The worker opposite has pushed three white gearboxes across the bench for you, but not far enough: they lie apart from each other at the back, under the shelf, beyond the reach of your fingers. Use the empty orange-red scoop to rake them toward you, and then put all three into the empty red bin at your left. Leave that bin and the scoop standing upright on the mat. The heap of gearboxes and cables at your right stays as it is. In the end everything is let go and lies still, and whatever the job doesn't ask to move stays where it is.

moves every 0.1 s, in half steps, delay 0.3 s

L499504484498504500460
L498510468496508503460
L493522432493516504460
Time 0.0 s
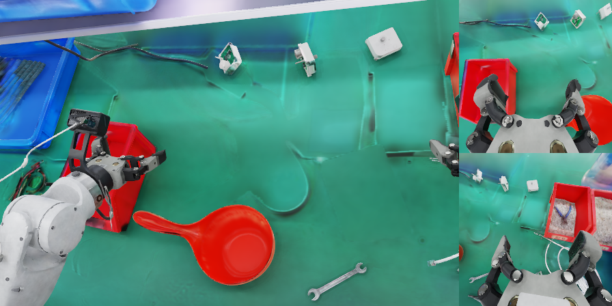C560 R544662323494554584599495510121e550642194 L397665340526559577595497470120e341647226

L491530402491522506460
L486536389489524506460
L486536389487524507460
L485540393489520506460
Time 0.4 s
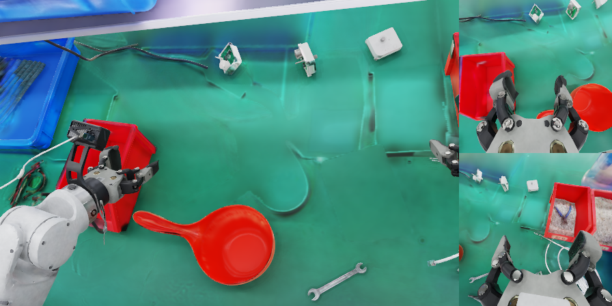C560 R544662323494554584599495510121e550642194 L396667331531562572593498462072e337643220

L490542396491516506464
L496554407489506506479
L502562420491500504500
L513570440487494505500
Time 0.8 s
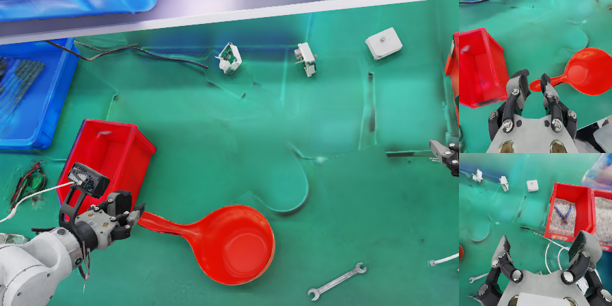C560 R544662323494554584599495510121e550642194 L394674310539567563585498448013e330632203

L516578456481490508500
L517556480487492505500
L515536491493494504500
L506516499
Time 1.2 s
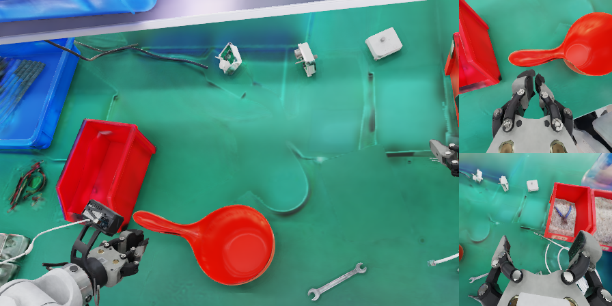C560 R544662323494554584599495510121e550642194 L394687296535574558586499450000e330627194

L506506499
hold
hold
hold
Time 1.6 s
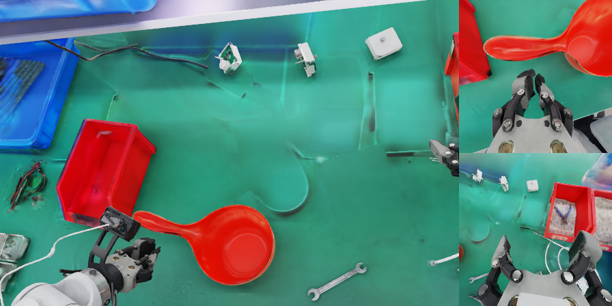C560 R544662323494554584599495510121e550642194 L397693294531577555588498453000e333631196

hold
L502500508498500500500
L503502516496502501500
L508502541495504503500
L512502559491506506500
L520496582491508506500
L526496591491510506500
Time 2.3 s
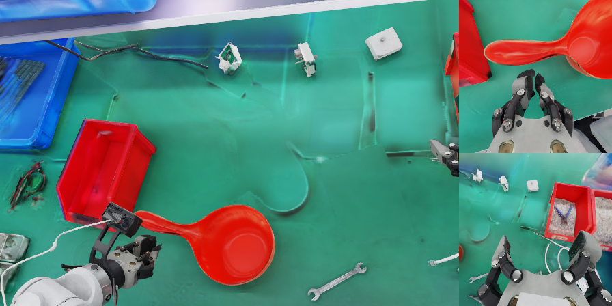C560 R544662323494554584599495510121e550642194 L397694296531579553588498452000e334634200

L540494600491514506500
L551496604489518506500
L564494597491520508500
L570492588493520507500
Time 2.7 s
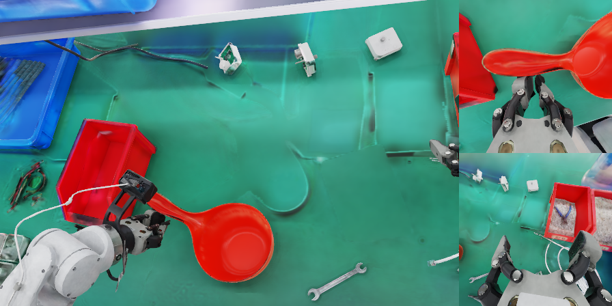C560 R544662323494554584599495510121e550642194 L401695310529585543585498447000e339644219

L588494572493524505500e555494624
L598494564493526505500e559484621
L599494546495530507500
L604494530497532505500
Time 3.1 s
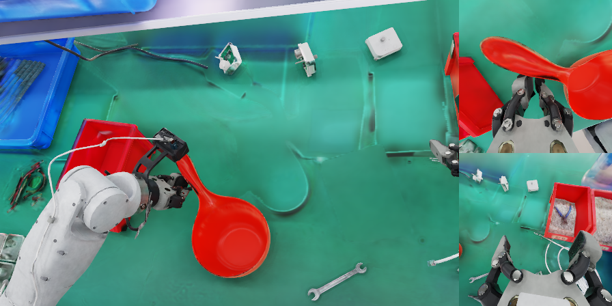C560 R544662323494554584599495510121e550642194 L414695328530590532576498436000e350649244

L607498507497538505500
L613498494498542502500e556472564
L608498477498540500500e545472552
L593498467500538502500
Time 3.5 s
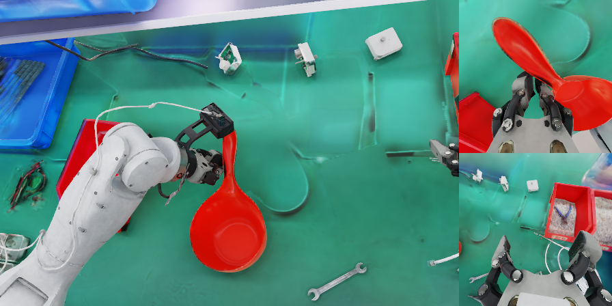C560 R544662323494554584599495510121e550642194 L434695336532592522561498420000e362646262

L591500443502538500500
L588500430502536498500
L572500420500532498500e516494509
L559498419499530496500e504492509
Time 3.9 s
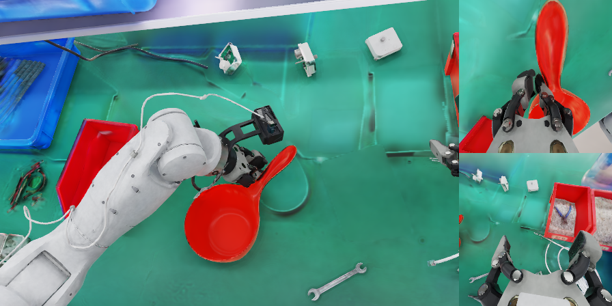C560 R544662323494554584599495510121e550642194 L455695330536592512536498407000e372642271

L537498427502526498500
L525500430502522498500
L515500450500514498500
L508502468500510500500e490492510
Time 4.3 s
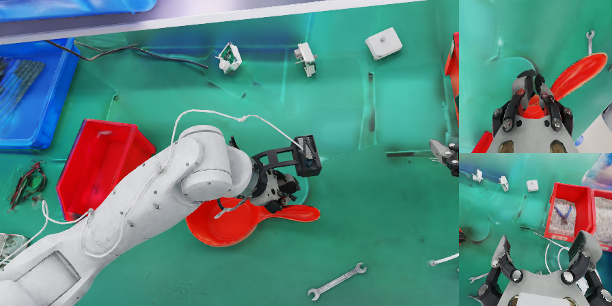C560 R544662323494554584599495510121e550642194 L469695315540592504515497401000e376642272

L503500485e490488512
hold
hold
hold
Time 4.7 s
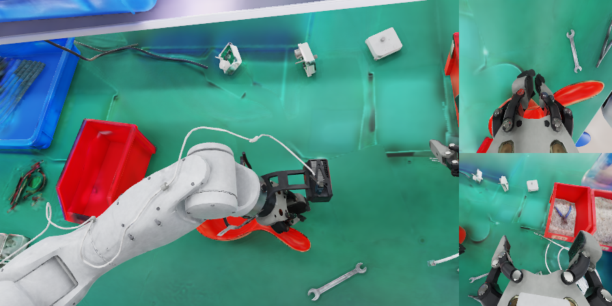C560 R544662323494554584599495510121e550642194 L472695307541591500505498400000e375642272

hold
R491502494499500506460 L503488504499496496500
R481506487496502511460 L505476507501492494500
R462514473492502522464 L502454518502484487500
R444518462492502532483 L497440525503478483500e466490505
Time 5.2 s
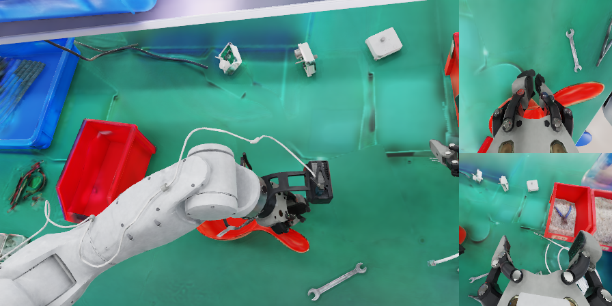C560 R544662323494554584599496510115e549643194 L472694306541591500505498400000e374641273

R422524446489504545494 L461444540506466480540e433492493
R408530437484506554500 L429452551508460480540
R406530435485506556500 L391472556509452482540
R410530436486506554500 L373482560511450482540
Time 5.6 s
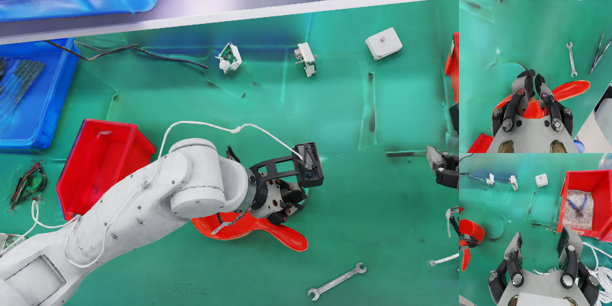C560 R534665317485556582599515508074e545645190 L471685311549587508519498402004e369640272

R412530436484506552500 L363488560509450482531
R412530436484504552500 L361488560509448484518
R412528438486504552500 L354490554509450486506
R412530436484504552500 L346494547510452488500
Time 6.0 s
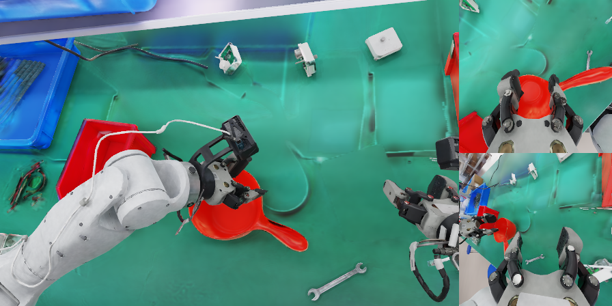C560 R515670305466554577585552501073e533649181 L450678323554578532551500414060e349640263

R405530433482506554500 L343498539509456492500
R401532432483506556500 L347500530509460494500
R413528440485504550500 L349500528507462496500
R431528449486504542500 L348502526507462496500
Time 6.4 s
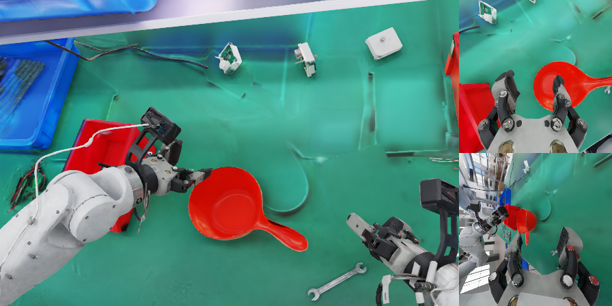C560 R497675292449546572560579492073e519649171 L420675334547569556578499437071e332634248

R453518467491504528500 L358500526507464496500e470472443
R469514478493502518500 L366504523506466499500e482482449
R486506489498500509500 L401504516504474499500
R495502495 L433504509502484500500
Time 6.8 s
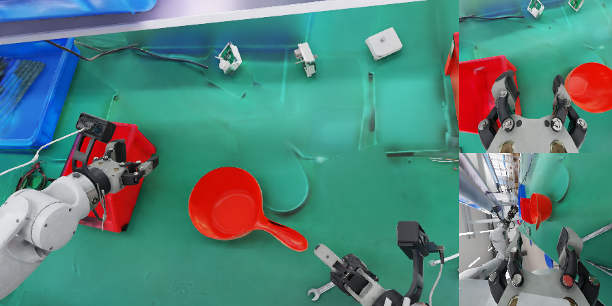C560 R482680282438534570532593483073e508646163 L390674341532562571592498460072e321626236

L470504504500494498500
L488504500
hold
hold
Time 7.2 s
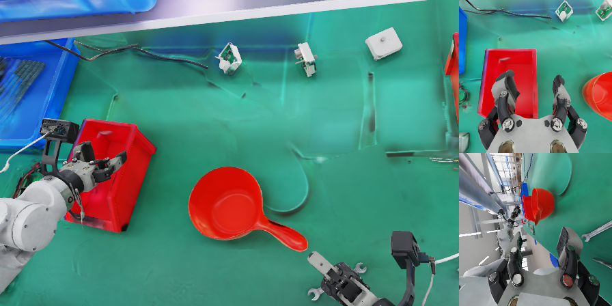C560 R479681280436532570527595481073e506645161 L373674344522560577597498474072e319624230

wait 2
R491504508500500500493
R485508515500500500493
R471510530
R463514542500498500500
R455514550
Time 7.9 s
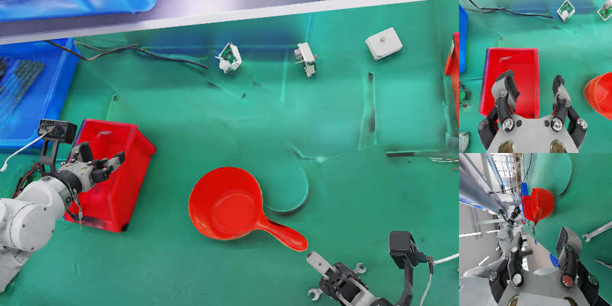C560 R478681280436532570527595481069e505645162 L372674344521560577597498475072e319623229

R455514552
R460512543502498502480
R469510537502498500480
R480506524500500500487
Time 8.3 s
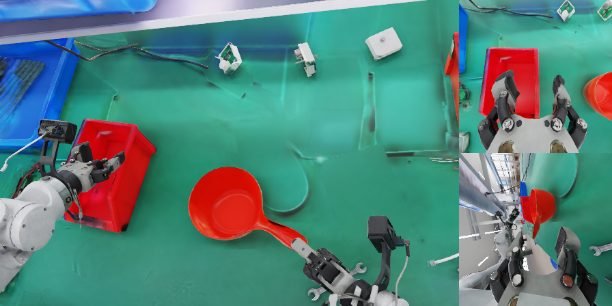C560 R470685288436533569527594481067e504650169 L372674344521560577597498475072e319623229

R487502517
R494502509500500500460
R495500507502500500460
R499500504502500500466
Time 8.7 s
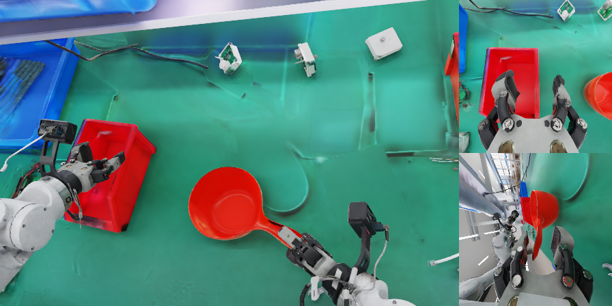C560 R465687294435532569527595481047e502654174 L372674344521560577597498475072e319623229

R498500502500500500486
R500500502500500500488
R500500502500500500488
R500488502505500497488
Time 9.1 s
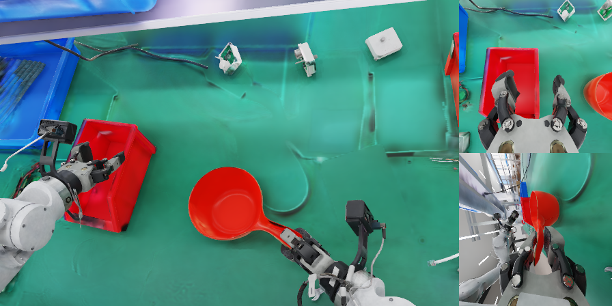C560 R464687295435532569526595481014e502654175 L372674344521560577597498475072e319623229

R501476504509500494490
R499452506518500486490
R498438509525498481490
R493426524537496470490
R489426539547496460490
